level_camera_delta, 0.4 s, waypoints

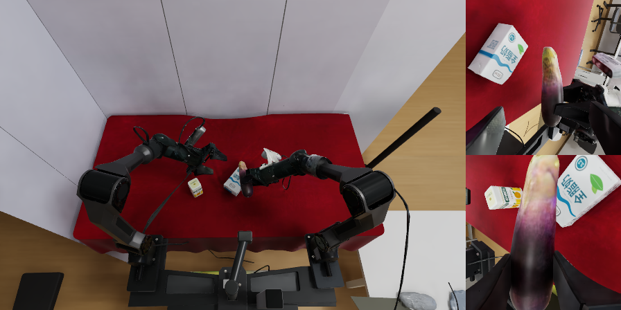R 53 862 401, -72 69 3, 69 71 14, 37. L -61 820 450, 80 60 2, 59 -78 19, 83. Camera 1013, 0 86 51, 100 0 0

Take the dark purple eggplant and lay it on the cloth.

R479493503502497513463 L514505507496501495499
